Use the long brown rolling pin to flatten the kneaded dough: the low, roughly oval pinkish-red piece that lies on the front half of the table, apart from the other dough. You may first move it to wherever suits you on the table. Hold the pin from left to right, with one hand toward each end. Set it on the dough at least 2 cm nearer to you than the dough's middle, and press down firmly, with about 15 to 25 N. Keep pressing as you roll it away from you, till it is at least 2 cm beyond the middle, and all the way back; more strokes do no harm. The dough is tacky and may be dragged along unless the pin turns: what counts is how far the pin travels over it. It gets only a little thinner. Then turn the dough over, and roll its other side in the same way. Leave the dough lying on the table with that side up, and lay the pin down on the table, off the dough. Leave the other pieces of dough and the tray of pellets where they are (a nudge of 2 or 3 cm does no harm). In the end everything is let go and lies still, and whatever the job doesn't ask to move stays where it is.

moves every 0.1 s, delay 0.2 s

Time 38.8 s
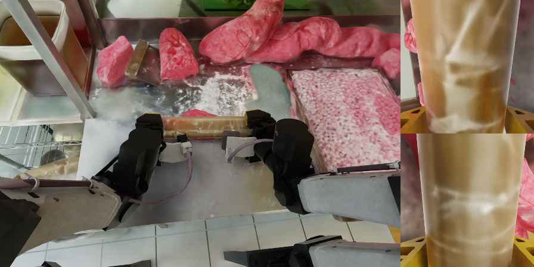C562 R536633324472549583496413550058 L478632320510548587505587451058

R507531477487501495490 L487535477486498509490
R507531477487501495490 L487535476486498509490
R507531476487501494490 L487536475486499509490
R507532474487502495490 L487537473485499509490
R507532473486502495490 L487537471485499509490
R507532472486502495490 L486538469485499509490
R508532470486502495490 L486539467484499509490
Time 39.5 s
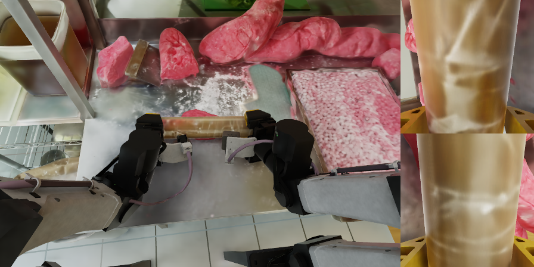C562 R536633324472548583496413549058 L478632320510547587505588452058

R508532470486502495490 L486540466484499509490
R508532470486502495490 L486540466484499509490
R508532472486502495490 L486539468484499509490
R508531473486502495490 L486538470484499510490
R508531475486502495490 L486537472484499510490
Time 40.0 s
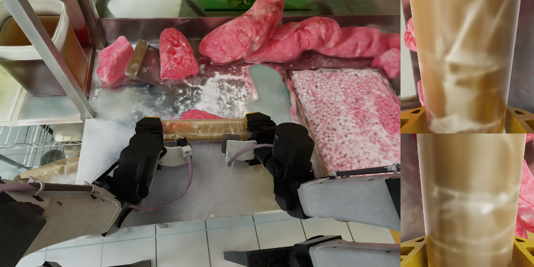C562 R536633322472548583495413549058 L478632318510547588505588452058

R508530475486502495490 L486536472484500510490
R508530475486502495490 L486536473484500510490
R508530476486502495490 L486536473484500510490
R508530476486502495490 L486536473484500510490
R508530476486502495490 L486536473484500510490
R508534475481502494490 L487539474479500509490
R508537474476502494490 L488541475475500509490
R509538471469502493490 L487542471467500509490
R510539467463502492490 L486544467461500509490
R509536467460502492490 L487541466457501507490
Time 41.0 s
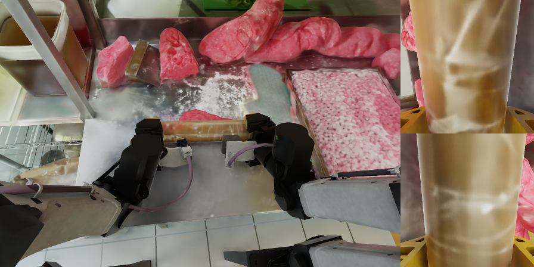C562 R536634322472550582494414551058 L478633317509550586506586450058

R509533467459502493490 L487539464456501506490
R509531467458502493490 L488537463455501505490
R509529467458502493490 L488535462455501503490
R508527467459501493490 L489532462456501503490
R508524468460501493490 L490529462456501502490
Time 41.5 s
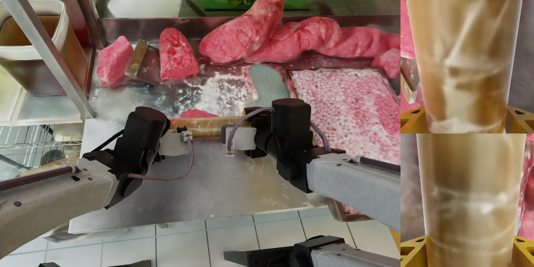C562 R536633324474570566492430571058 L477633319509570571508570429058

R508522468461501494490 L491527462457501501490
R508520468461501493490 L491525462457501501490
R508518469462501493490 L492523463458501500490
R507515471463501494490 L493520464459501500490
R508514471463501494490 L494518465460501500490
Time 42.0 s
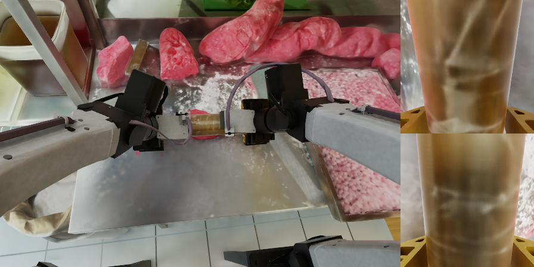C562 R536632325477588541490456589058 L477633321511589545509544411058

R508512471463501494490 L494515466460500500490
R507509473464500494490 L494513466460500500490
R507507474464500494490 L495511467461500499490
R506506480467500494490 L495509472463499499490
R505505486470500494490 L496507476465499499490
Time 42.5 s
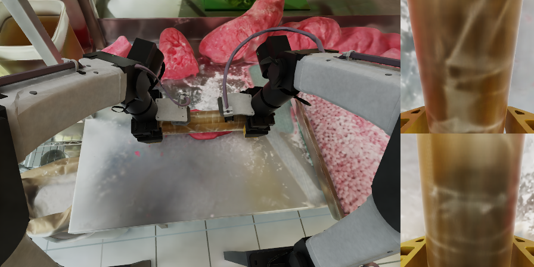C562 R536632327480597511490486599058 L477633322514598515510514401058

R504505496475500495490 L497506487470500499490
R502506506480500496490 L499506496476499499490
R502508513486500497490 L499508504482499499490
R501509519492500497490 L500509510487499499490
R500511523497500498490 L500509515493499499490
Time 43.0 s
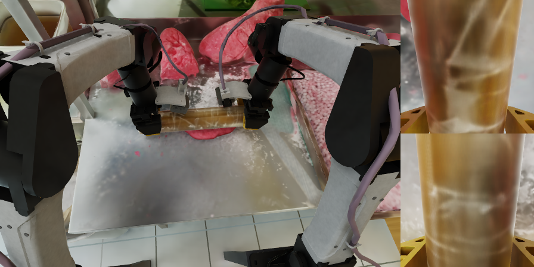C562 R535631328483597482490517598058 L477632324517597485510484402058

R499512527 L501511518496499499490
R499512530504499499490 L501511521
R499513533507500499490 L501512524
R499513533509499499490 L501512523504498499490
R499514534510499499490 L501513525505498499490
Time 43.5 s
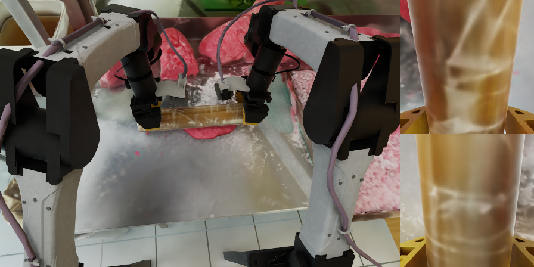C562 R535631330484593468491531595058 L476632325518594472509470405058

R498515536510499499490 L501513528505498499490
R498515536510499499490 L501514527506498499490
R499515536510499499490 L500514527506498500490
R499516535510499499490 L500515527506498500490
R499516534510500499490 L500515527505499500490
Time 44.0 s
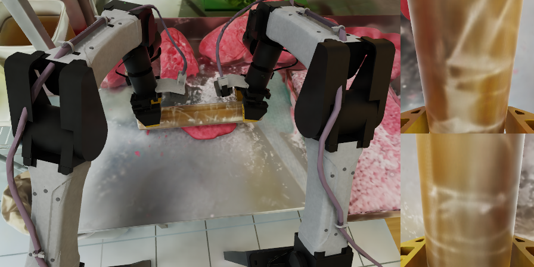C562 R535631331484592463490535593058 L476632326518593467509465407058

R499517532509500499490 L500516525505499500490
R499517530509500498490 L500517523505498499490
R499517529509499498490 L500517522505498499490
R500517528510500498490 L500517522506498499490
R500517525509500498490 L500517519505498499490
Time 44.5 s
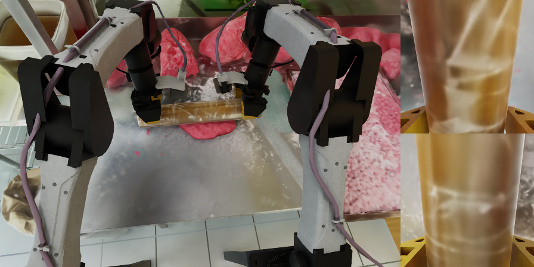C562 R535631334484591462490537592058 L476632329518592465510463408058

R500517521507500499490 L500516515504498500490
R500516520507500499490 L500515514504498500490
R500516520507500499490 L500515514504498500490
R500516520508500498490 L500515514504499500490
R500516520508500498490 L500515514504499500490
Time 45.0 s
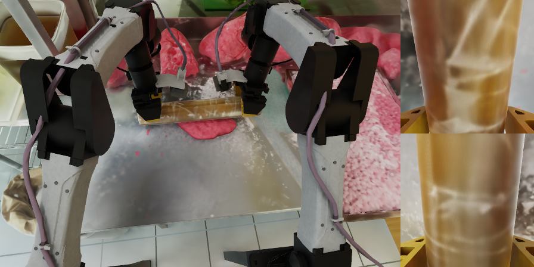C562 R535631335485592463490536593058 L476632330519592467510464407058

R500516520507500499490 L500515514504499500490
R500517517511500499490 L502516513508498500490
R500518514515500499490 L504517513513498500490
R500517516522500500490 L504516515520498500490
R500516520526500500490 L505515517524498501490
R500515519527500500490 L504514514524497502490
R501513517527500500490 L503513511523497503490
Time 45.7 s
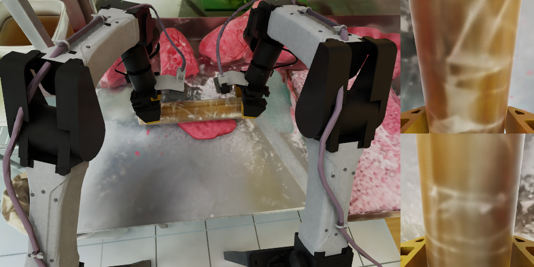C562 R535632335483595472490527596058 L476632330520595476509474404058

R502511515527500500490 L502513509523497504490
R502509514527500499490 L501512508523496504490
R503508512526500499490 L501512505522496504490
R503507509525501498490 L500512502521496504490
R504507506525501498490 L499512499520496505490
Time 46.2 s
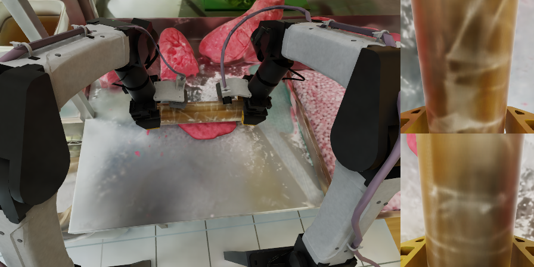C562 R535632333479598498491500600058 L476632329518598503509501400058

R504507504524501497490 L499512497519496505490
R505507502523501497490 L498512495518495505490
R505506500522501496490 L498513492517495505490
R505506497521501496490 L497513490517495505490
R505506495520502496490 L496514488516495505490
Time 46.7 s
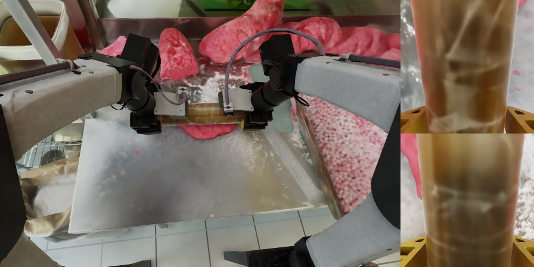C562 R535632333475593526492471595058 L476631329516594531508530405058

R506509490518502496490 L496517484514495505490
R507512486516502496490 L495519480512495506490
R508517480513502496490 L493523475510495506490
R509520476511502495490 L492526472509496507490
R510524471509502495490 L491529468507496507490
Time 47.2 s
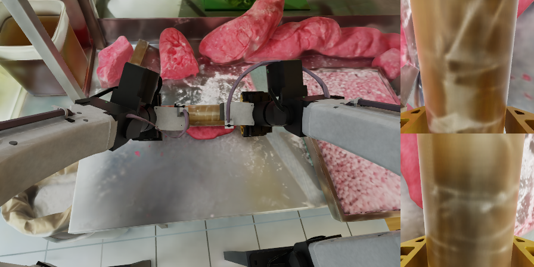C562 R535632332474581552493445583058 L476631328514581557507556418058

R511528466507502495490 L490532464505497508490
R511533461503503495490 L488536460501498509490
R512536459498503495490 L487539457497498509490
R512538458494503494490 L486542456493499509490
R511538461489503494490 L486542459488499509490
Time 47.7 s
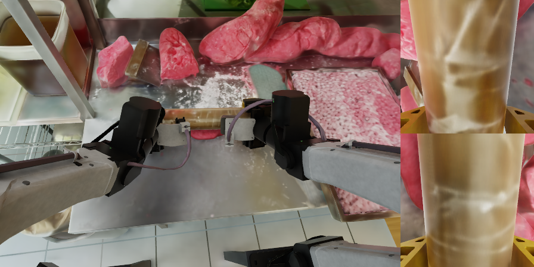C562 R536632329472563572494424564058 L477631325511563577506577436058

R511538461490503495490 L487540460489499509490
R512539460492504495490 L488539462491499509490
R512538461492503495490 L488539461491499509490
R512538462490504495490 L488540462490499509490
R511539465488503494490 L487541465488499509490
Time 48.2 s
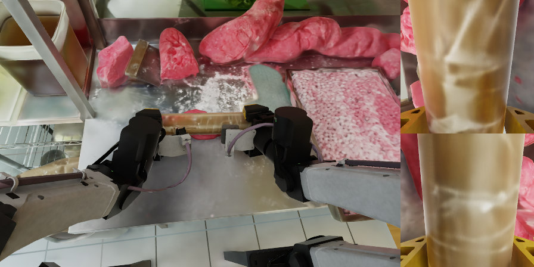C562 R536632326471554579494417555058 L477631321509554584505584446058

R511538467488503494490 L488540467488499508490
R511537468488503494490 L489537470488499508490
R510535471488503494490 L488538470488499509490
R509535474488503494490 L488539470487499509490
R509534475488503494490 L488538472486500509490
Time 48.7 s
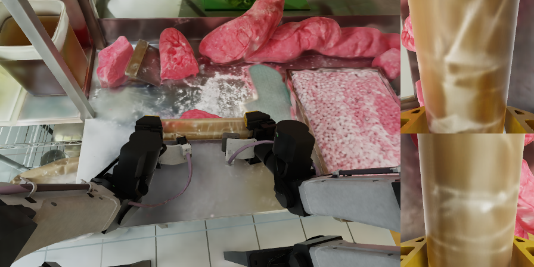C562 R536633323471549582495413550058 L477632318509549587505587451058

R509533476487503495490 L489537473486500509490
R509533476486503494490 L489537473485500508490
R509533476486503494490 L488537473485500508490
R509533476485504494490 L489537473484500508490
R509533476485503494490 L489537474484500508490
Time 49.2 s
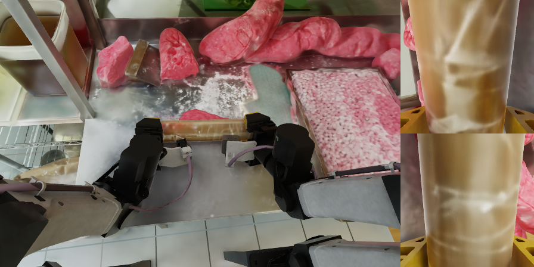C562 R536633322471547583495412548058 L477633318509547588505588452058

R509533476485503494490 L489537474484500508490
R509533476485503494490 L489537474484500508490
R509533476485504494490 L489537474485500509490
R509529478486504495490 L490532477485500507490
R508525480486504495490 L492527480486500506490
R508521479483503495490 L493521480483499505490
R508518478481502495490 L493516481481498504490
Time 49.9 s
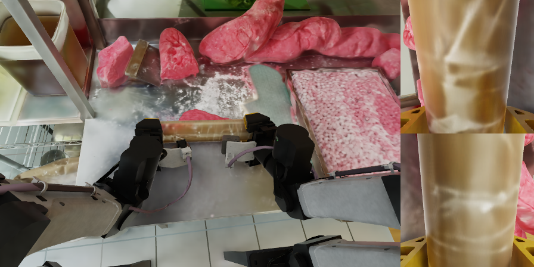C562 R536633322471547583494412548058 L477633317509547588505588452058

R512512471476502495490 L497508475476498504490
R515506466473501495490 L500501471474497504490
R517496465473500496490 L507492469474498502490
R518481473479499496490 L511480473478497500490
R517473481484499496490 L512474479482497500490
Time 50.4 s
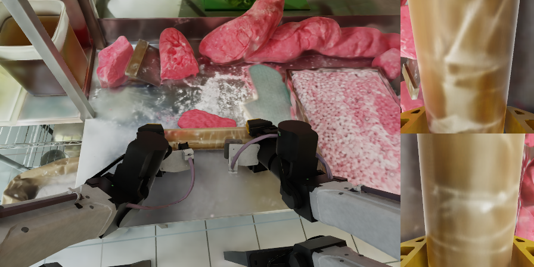C562 R538636315473565571493425566058 L480635310511565576506575435058

R517475483486498496490 L513476480483496500490
R518481481485498496490 L514482478482496499490
R518483480485498496490 L515485477482496499490
R520483481486498495490 L517486478482497498490
R521485481485498495490 L519488478482497498490
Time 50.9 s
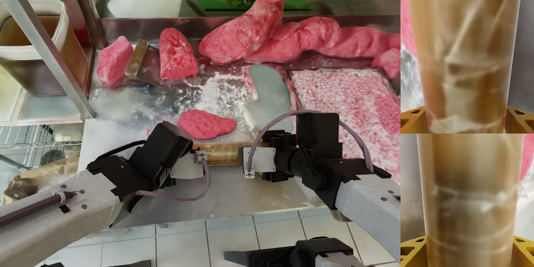C562 R545634304475584549492448585058 L486633300512584553507552415058

R522486482485498495490 L519490477481496497490
R521488483484497495490 L519490476480496497490
R520489487487498495490 L520491480483497497490
R520491491489498495490 L521492483485497496490
R518496495493499495490 L519497488488497496490
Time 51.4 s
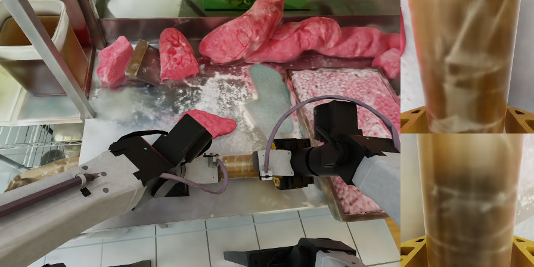C562 R553633295477594526491472596058 L494633291514595530508529405058

R516500498495499495490 L517500491491497496490
R512503500497500496490 L513502493493497497490
R510504501498500496490 L510503494495497498490
R509503499498500496490 L508506493495497498490
R509503498498500495490 L507507492495497498490
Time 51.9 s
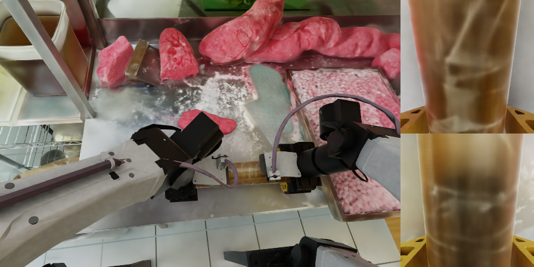C562 R557636292477596514491483598058 L498636288514597518508517402058

R509501497498500495490 L507507492495497497490
R509500496498500494490 L507507492495498497490
R509499496499500494533 L507507492495498497532
R509499495499501494533 L507506491495498497532
R509499495499501494528 L507506492495498498527
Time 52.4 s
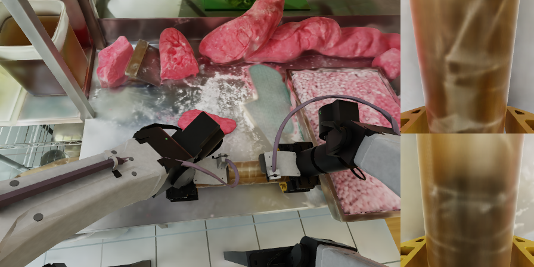C562 R557638293476596514490484598060 L498636288513597518509517402060

R508499495499501495500 L508497497499499497500
R506498496499500496500 L508493500501500496500
R504498496 L506493502502500497500
R502498496 L505493503502500498500
R499492492497500500500 L501488500501500499500
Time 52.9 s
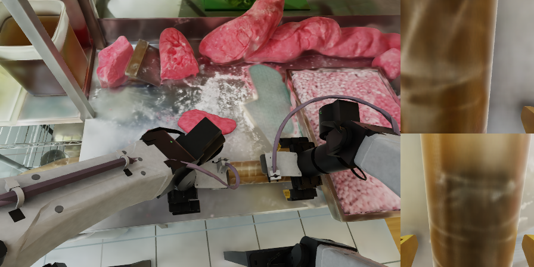C562 R559638293480597513490485598090 L499640285513598512511511401088

R497488487494500501500 L497484497499500501500
R497476487494500501500 L496471495498501502500
R498464492495500501500 L495459495
R498454503499503501500 L496448497
R496451508500505501500 L494445497500502501500
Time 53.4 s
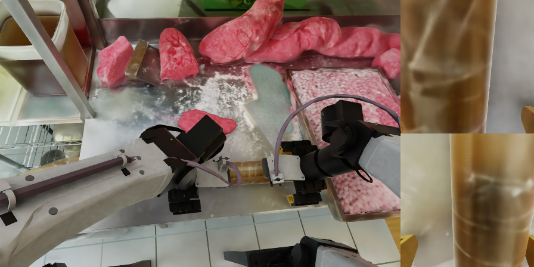C562 R559634289481598509490489599090 L499637285513598512512510401088

R488461516500507501500 L489454498500503501500
R480472524499509501500 L484464498500503502500
R477482524498508501500 L481475498499503502500
R473493526495508502500 L477482501499503503500
R470499528494508502500 L474485503499502502500
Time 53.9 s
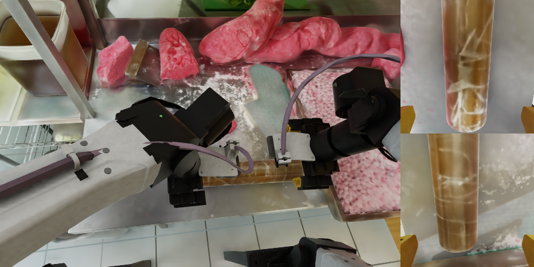C562 R556618295482597514493485599090 L500620286517598514511512401088

R465502531494507502500 L472485504500502502500
R474501525497507501500 L479487502
R474500527498507501500 L479488501500503501500
R471500531498507501500 L477489501500503501500
R464501538497506501500 L473489502500503502500
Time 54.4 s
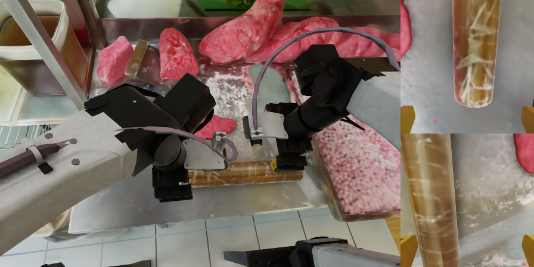C562 R546618303482598507496493600090 L494617288516598514511512401088

R461503538496505501500 L471489502500503502500
R463503535496506501500 L472490500499503502500
R466503531496506501500 L474491499499503502500
R473503523496505501500 L478493497499503502500
R477504518496504501500 L481493497499502502500
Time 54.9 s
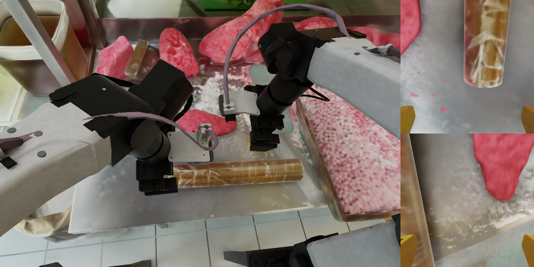C562 R533619315482598504498496600090 L487614291517597514511513401088

R480504515497503501500 L483494497
R481504514497502501500 L483494497
R482505513498502501500 L485494497
R484505511498502501500 L486493496500501501500
R485505509498502501500 L487493497
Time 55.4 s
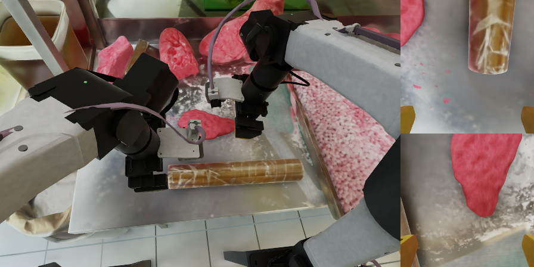C562 R527619322482598503500497600090 L483614292516598514511512401088

R485505510 L488493497
R485505510 L487495496
R485506510 L488496496499500502500
R487506508 L488496496
R490506506 L489496495
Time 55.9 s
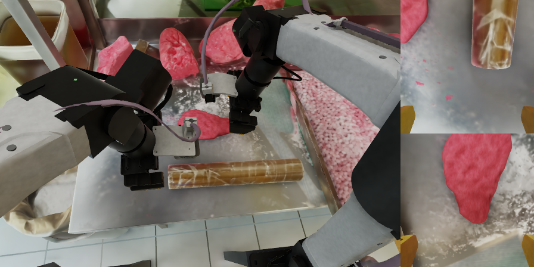C562 R524619325481598503501497600090 L482613292517597515512513402088

R491505504 L490496495
R492505504 L490495495
R492505504 L490496495
R491505504 L491496496
R492505503 L494497497
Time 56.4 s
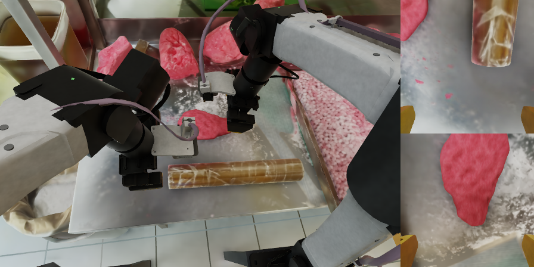C562 R523619326481598502501498600090 L481613292517597515512513402088

R495503501 L497499499
R497500501
R498499501
R498499501 L500499502
L500499502
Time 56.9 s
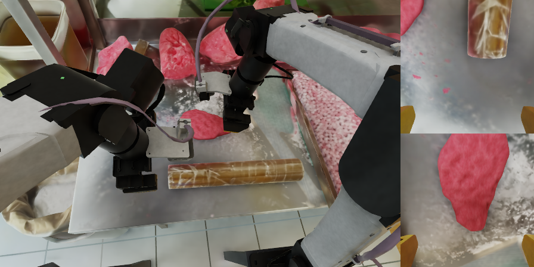C562 R522620326482598501502499600090 L479612291516598514511512401088

L500499502
L500499502
L500499502
hold
hold
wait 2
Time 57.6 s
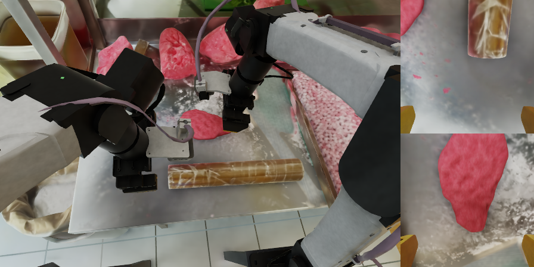C562 R521620326481598501502499600090 L479612291516598514511512401088

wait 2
R498505504502499501500
R497511508503499501500
R496523508504498501500
R496535504503498501500
R498546497
R499551495499498500500
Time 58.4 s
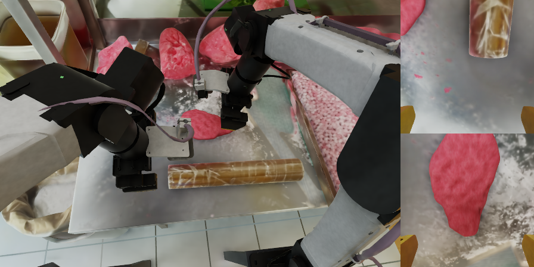C562 R520622329480598504502496600090 L479611291515598514511513401088

R500546495499498500500
R500540496499498500500
R501530496
R501525496
R501521494499498499500
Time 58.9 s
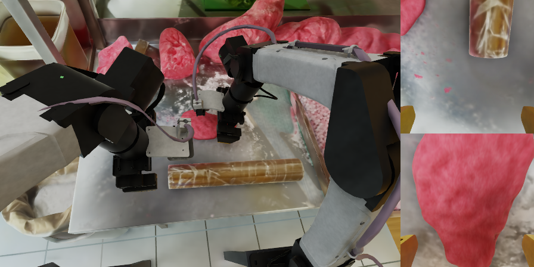C562 R520638327480598502502499600090 L479611291515598514511513401088

R502519493
R503515492
R503512491
R504511490498498499460
R504511490498498499460
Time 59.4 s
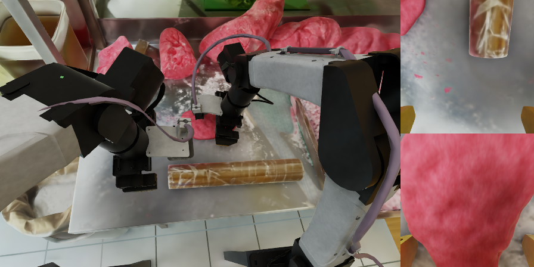C562 R520642328480598502502498600090 L479611291515598514511513401088

R504511492499498498460
R505511493499498498460
R505511493499498498460
R505511493499498498460
R506505490498498498490
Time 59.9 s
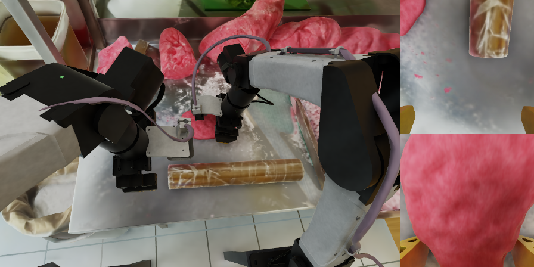C562 R519642327479598501501500600069 L479611291515598514511513401088

R507500486496498497490
R507488488497498497490 L500500499499501499500
R506476492499499497490 L501500499
R503466499505499498490 L500498500498503497500
R499456506511499499490 L499497502496505495500
R494451511520499500490 L494494508494505492500
R489448516528499502490 L491492511492505490500
R487451515531500503490 L489491513491505489500
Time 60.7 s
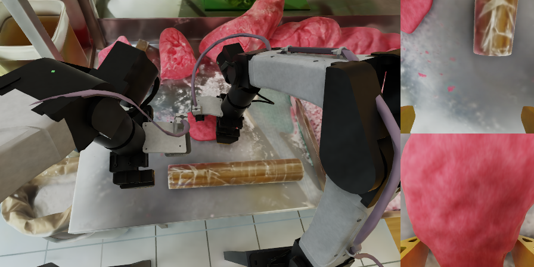C562 R520640326482598501500499600069 L477610293518597515511513401088

R487458515532501504490 L489490513491505487500
R486461518534502504490 L490490512491506486500
R486460520535502505490 L490490512490506486500
R485455524537502506490 L491490511490506486500
R483450528539503507490 L492489511489505485500
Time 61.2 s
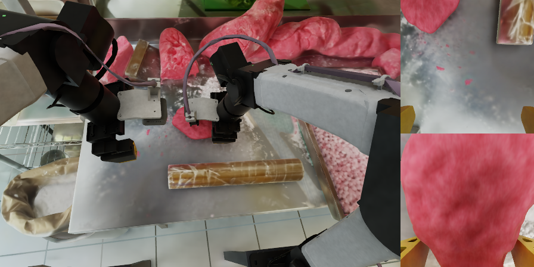C562 R516632324482595524495474597069 L469605304529595510514506401088

R482447530541504508490 L493490511490504485500
R481445530543504509490 L494490512490503486500
R481444530543504510490 L501494511491503487496
R482443531544504512490 L507497510492502488500
R482441532545504513490 L515500505492502489491
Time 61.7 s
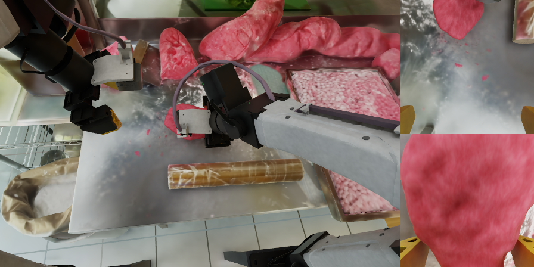C562 R511629323480584550491448585069 L462599315540591506514500401088

R481439531547504513490 L520501503491502489493
R480435530547503513490 L522502503491502490490
R484434530540504514490 L519503499492502491493
R485433529540505515490 L520504498492501492500
R486436526541505515490 L523503499491501491493
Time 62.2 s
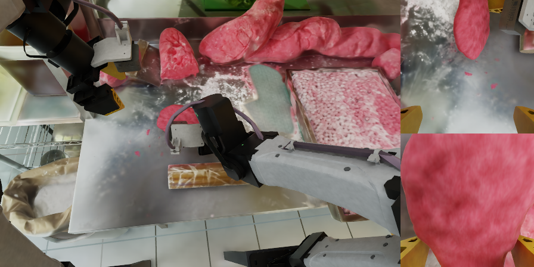C562 R506629324476565572488425565069 L463598322547588503514496401074

R485442521543504514490 L526502503491501491493
R486449516541504513490 L528504504491501491490
R488447515541504514490 L527505502490501491494
R492440516536505516490 L523504498491501492500
R495439515531506517490 L519503496492501493495
